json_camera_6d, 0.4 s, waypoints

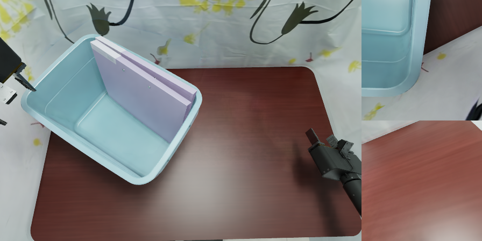R 433 50 641, -2 -70 72, 93 24 26, 80. L -345 -37 428, -3 39 92, -44 82 -36, 80. Camera 693, 2 -39 -92
{"right": {"position": [0.433, 0.050, 0.641], "rotation": [0.358, -0.674, -0.646, 0.934, 0.244, 0.262], "gripper": 0.080}, "left": {"position": [-0.345, -0.037, 0.428], "rotation": [0.899, 0.413, -0.147, -0.437, 0.824, -0.359], "gripper": 0.080}}

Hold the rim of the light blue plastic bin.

{"right": {"position": [0.431, 0.050, 0.642], "rotation": [0.360, -0.675, -0.644, 0.933, 0.245, 0.264], "gripper": 0.080}, "left": {"position": [-0.334, -0.028, 0.451], "rotation": [0.855, 0.485, -0.181, -0.517, 0.781, -0.349], "gripper": 0.080}}
